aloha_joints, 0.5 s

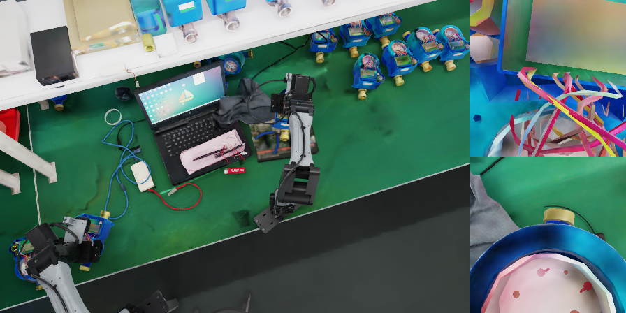R joints -43 81 67 -41 -4 -5, 277 -557 176, 46 -35 -82, -60 -80 0, 96. L joints 3 81 68 -66 11 42, 278 293 143, 20 -18 -96, -65 -76 0, 91. Camera -89 -34 1274, 27 -20 -94, -60 -80 0
[0.050, 1.410, 1.187, -1.151, 0.185, 0.738, 0.93, -0.755, 1.416, 1.178, -0.720, -0.061, -0.093, 0.98]

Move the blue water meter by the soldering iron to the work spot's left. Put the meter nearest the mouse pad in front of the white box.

[0.166, 1.420, 1.109, -0.973, 0.141, 0.446, 0.51, -0.359, 1.076, 1.024, -0.793, -0.072, -0.078, 0.57]
